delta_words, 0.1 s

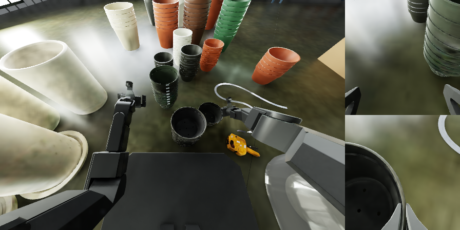R 400 668 441, -15 71 68, 97 -1 23, 6. L -230 454 395, -6 53 85, 99 14 -2, 99. Base. Camera 784, -1 86 50, 100 1 0

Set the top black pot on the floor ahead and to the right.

R left 8 down 5 away 3 tipaway 0 close 6 L right 0 close 1
